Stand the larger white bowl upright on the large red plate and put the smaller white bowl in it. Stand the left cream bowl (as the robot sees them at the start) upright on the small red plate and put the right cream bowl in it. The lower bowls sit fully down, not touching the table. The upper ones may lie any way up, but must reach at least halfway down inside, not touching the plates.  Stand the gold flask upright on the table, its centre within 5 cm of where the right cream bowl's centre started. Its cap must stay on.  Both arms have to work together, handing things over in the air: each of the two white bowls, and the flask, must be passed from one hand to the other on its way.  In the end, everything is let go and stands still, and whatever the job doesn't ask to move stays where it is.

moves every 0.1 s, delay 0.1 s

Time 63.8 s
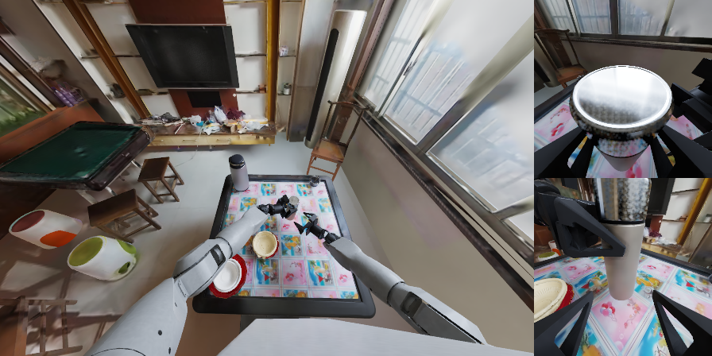C549 R548715358434520573574500567088e612639236 L543700370590527533535499406067e449634268 E500549

R477504527
R478503527
R483502520
R486501514
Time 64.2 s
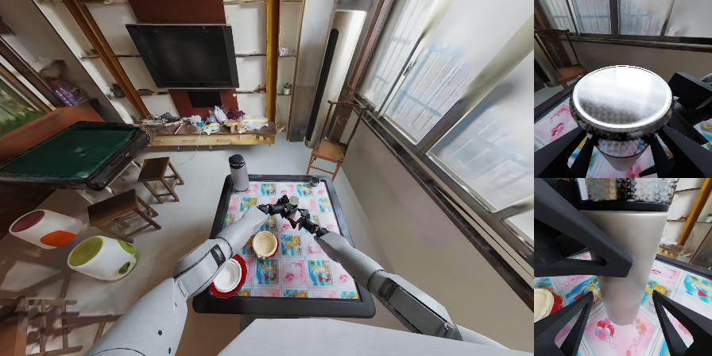C549 R539717368435519573575500566088e601641244 L543700370590527533535499406067e449634268 E500549

R493502506499500500494
R498503501499500500494
R500502499499500500489
R502503499499500500489
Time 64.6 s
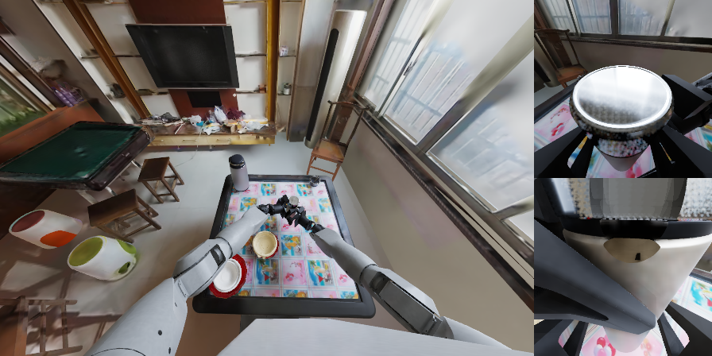C549 R535715371434518573574500567083e597641248 L543700370590527533535499406067e449634268 E500549

R502502499499500500489
R501502498500500500489
R500501499500500500489
R499501499500500500489
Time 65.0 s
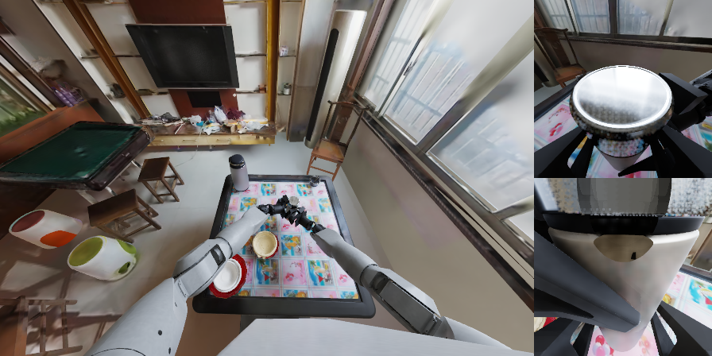C549 R536716371434518573575501567067e597641248 L543701369591527532534499406067e449634268 E500549

R500501499500500500494
R500501499500500500494
R500501499500500500494
R500501499500500500505
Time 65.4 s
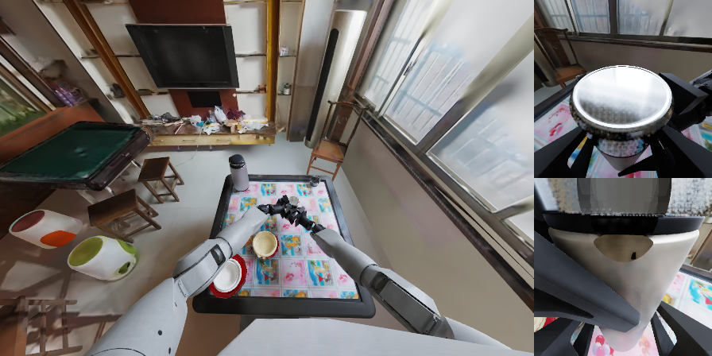C549 R536716371434518573575501567066e597641248 L543701369591527532534499406067e449634268 E500549

L500499500501500500525
L500499500501500500525
L500502498499501501516
R501497503 L498507496
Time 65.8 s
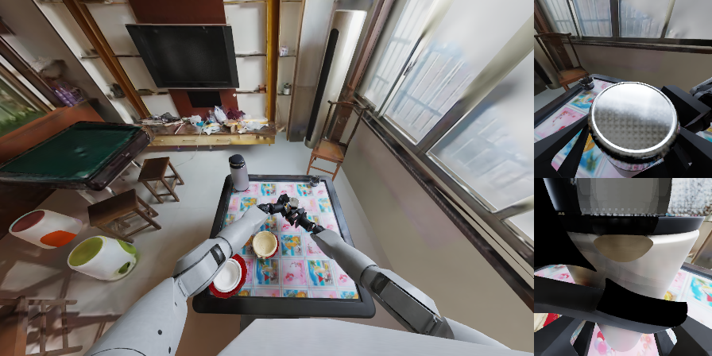C549 R536718370434520573574501567066e597641247 L544698371591525534535500406088e449634268 E500549

R500496503 L498506496
R500495504 L499504497
R500496504 L499503498
R507497505 L495501498
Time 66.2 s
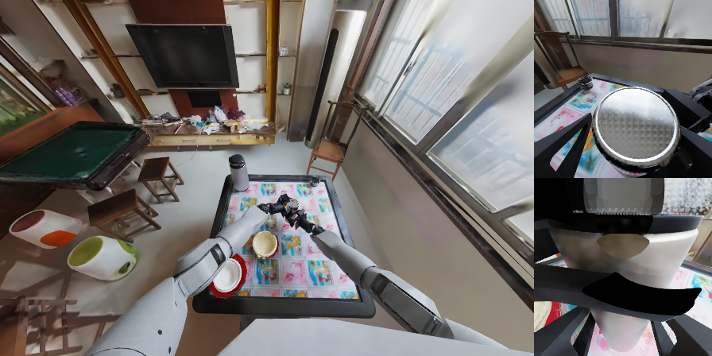C549 R536719369434520572574501567066e597641247 L544698370591526533534500406090e448634268 E500549

R515500505 L493499497
R528504506 L488497495
R536506506 L481499493
R536506507 L480501494
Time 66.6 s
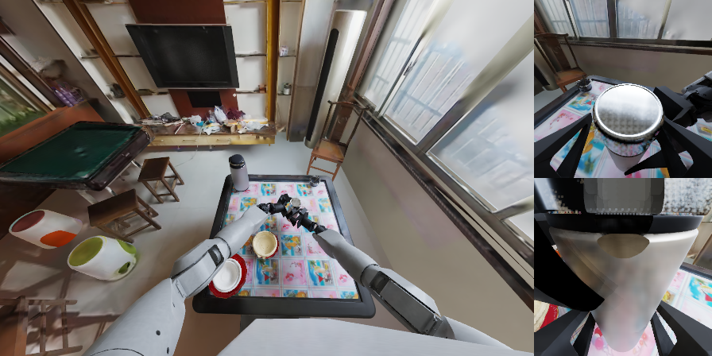C549 R540718370433519572573501568066e597640249 L544696369591525532533500406090e446634267 E500549

R536509507 L480500494
R534511506 L481497493
R527509507 L485497494
R522515506 L481499494
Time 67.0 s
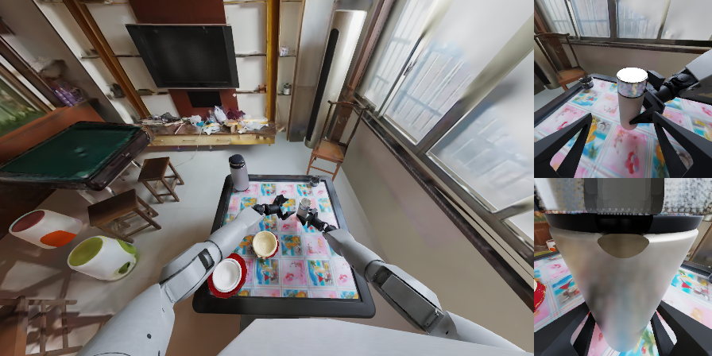C549 R557723372434520572574500567066e597638253 L537695367591525532533500406090e439634264 E500549

R518522505 L479497492
R510516506 L484498493
R508515506e473501525 L482499494
R507515507 L480496492
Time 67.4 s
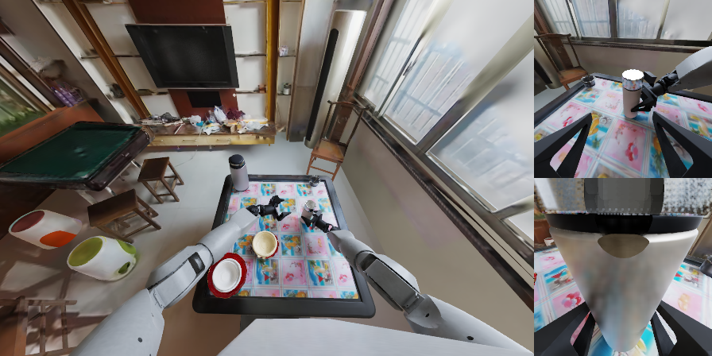C549 R564729373434520572574500567066e588637263 L531694365591526532534500406090e432634261 E500549

R504518502 L477496490
R502520497 L472504491
R503514500 L478506493
R499507503 L486503494e488509489
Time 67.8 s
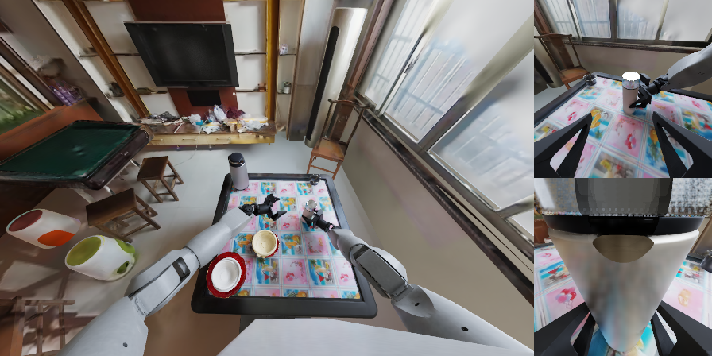C550 R564733372434520572574500567066e581637267 L521691360591526532533500406090e421636256 E500549

R499505501500500500524 L493501497e495507493
R501506498500500500524 L500502496
R501506497499500500515 L502504496
R501505498 L501503498
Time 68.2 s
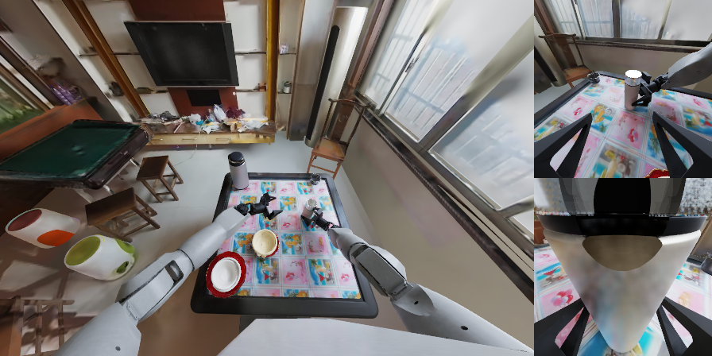C549 R568731377434519573574499567088e585636272 L521688365590526534535500406090e422635258 E500549

R501505498 L500502498
R501506497 L500502499
R501506497 L500502499
R504501493
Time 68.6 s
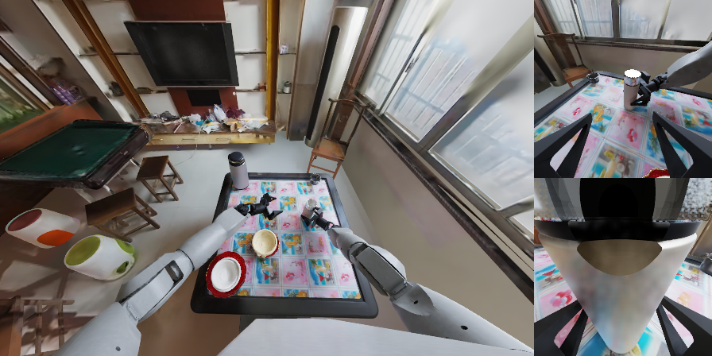C549 R569731378434519573574499567089e585636272 L522688365591526534535500406090e422635258 E500549

R508497490
R515491477e561520438
R532492465e566515435
R529495469e550509450
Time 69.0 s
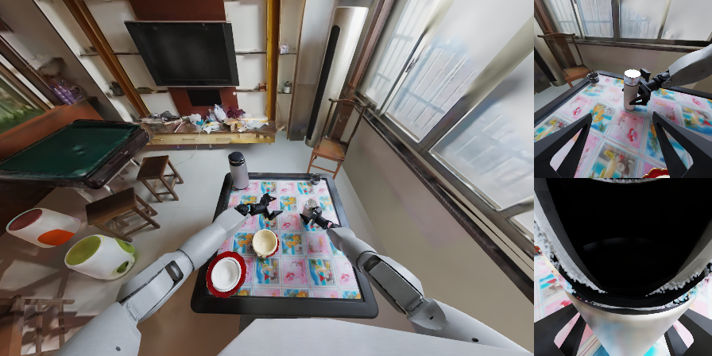C549 R567726377434516573574501567089e596640260 L522688365591526534535500406090e422635258 E500549

R525487473e547503454
R520479476
R514481485
R509482489
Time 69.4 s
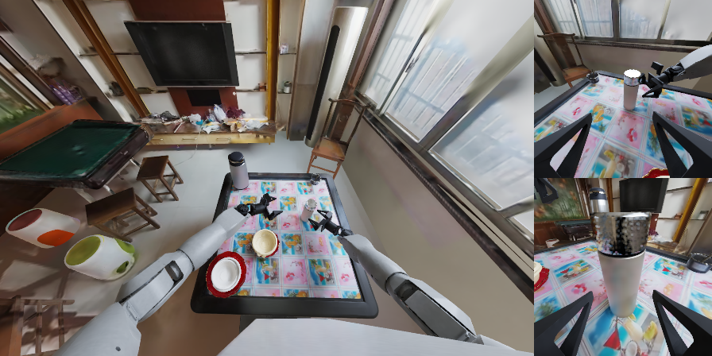C549 R578721367434519573574500567089e614641243 L522688365591526533535500406090e422635258 E500549

R506482492
R503479494
R505487493
R507490494
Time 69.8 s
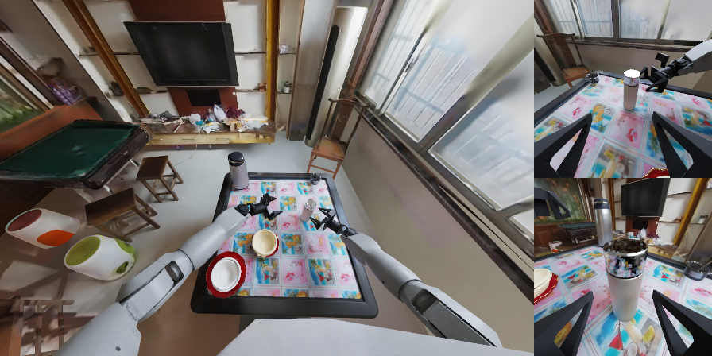C549 R578712365433518572574500568089e621640237 L522688364591526534535500406090e422635258 E500549

R506494496
R503495497
R503494498
R502494497
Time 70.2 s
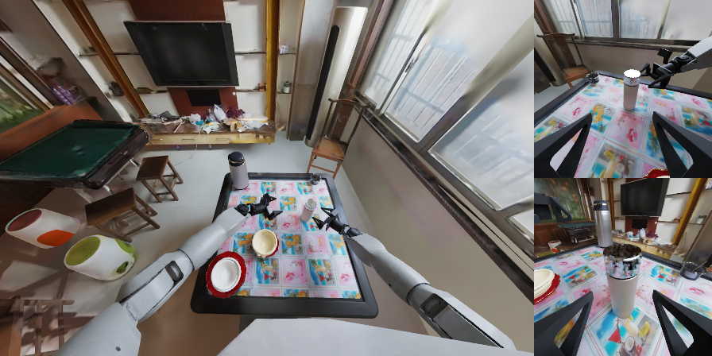C549 R580709364434518573574500568089e625638235 L522688364591526533535500406090e422635258 E500549

R503494497
R504495497
R503496497
R502499498
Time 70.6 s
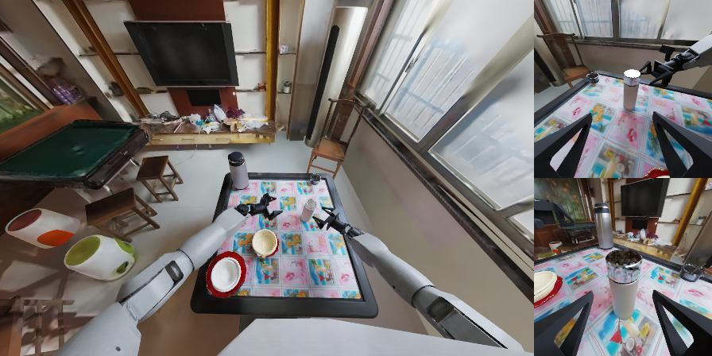C549 R580706363434518572574500568089e627637233 L522688364591526533535500406090e422635258 E500549

R502501499
R501502499
R501502499
hold
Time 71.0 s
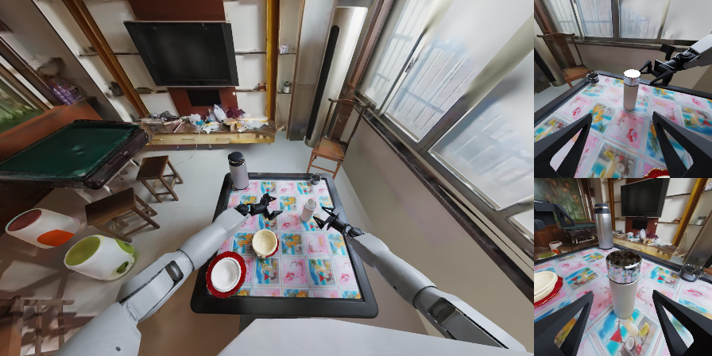C549 R580706363434518572574500568089e628637233 L522688364591526533535500406090e422635258 E500549

R501502499
hold
hold
hold
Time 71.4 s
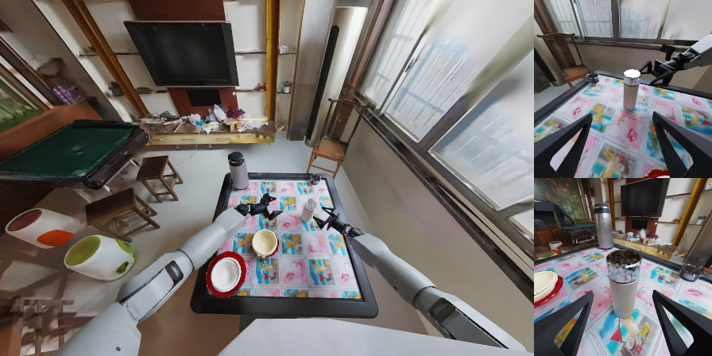C549 R580706363434518572574500568089e628637233 L522688364591526533535500406090e422635258 E500549

hold
hold
hold
hold
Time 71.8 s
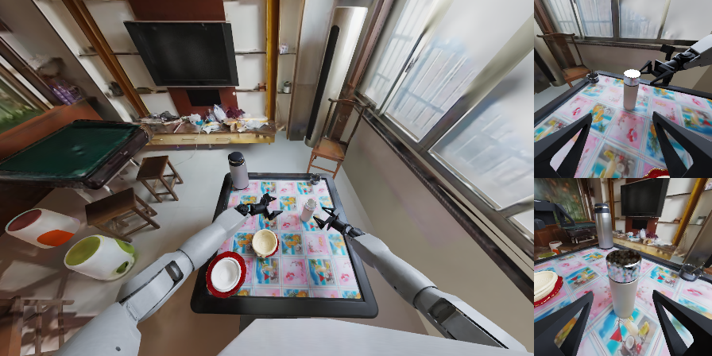C549 R580706363434519572574500568089e628637233 L522688364591526533535500406090e422635258 E500549

hold
hold
hold
hold
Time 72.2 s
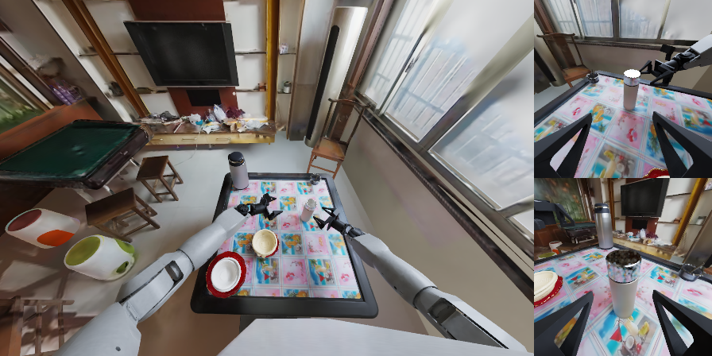C549 R580706363434519572574500568089e628637233 L522688364591526533535500406090e422635258 E500549

done
